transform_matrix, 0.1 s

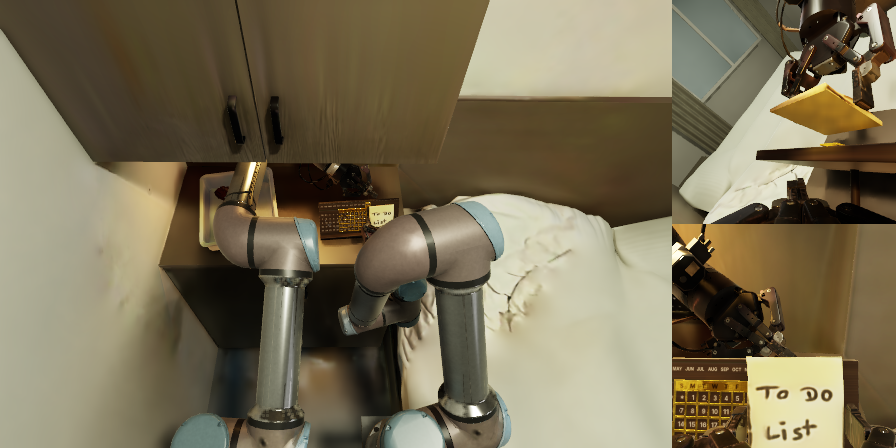R 613 -209 102, 92 13 -38, 13 -99 -2, 79. L 708 -190 108, -46 -80 -39, -46 59 -66, 0. Camera -87 -41 1088, 57 -2 -82, -2 -100 2
right matrix: 0.378 0.129 0.917 0.613 0.035 -0.992 0.125 -0.209 0.925 -0.015 -0.379 0.102; gripper: 0.079
left matrix: -0.758 -0.461 -0.461 0.708 0.124 0.592 -0.796 -0.190 0.640 -0.661 -0.392 0.108; gripper: 0.000

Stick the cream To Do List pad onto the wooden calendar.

right matrix: 0.432 0.079 0.898 0.618 0.037 -0.997 0.069 -0.227 0.901 0.003 -0.434 0.095; gripper: 0.038
left matrix: -0.767 -0.382 -0.515 0.689 0.203 0.617 -0.760 -0.219 0.609 -0.688 -0.396 0.073
